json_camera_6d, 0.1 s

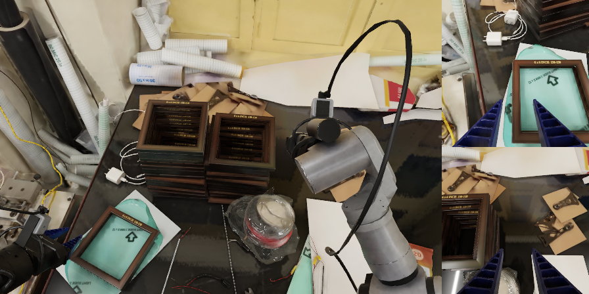R 214 -6 813, 8 -16 98, 99 10 -7, 40. L -383 224 868, 36 -22 91, 89 37 -26, 43. Camera 957, 0 -58 -81
{"right": {"position": [0.214, -0.006, 0.813], "rotation": [0.086, -0.983, -0.162, 0.993, 0.098, -0.069], "gripper": 0.040}, "left": {"position": [-0.383, 0.224, 0.868], "rotation": [0.279, -0.903, -0.326, 0.892, 0.370, -0.261], "gripper": 0.043}}

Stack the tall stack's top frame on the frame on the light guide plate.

{"done": true}
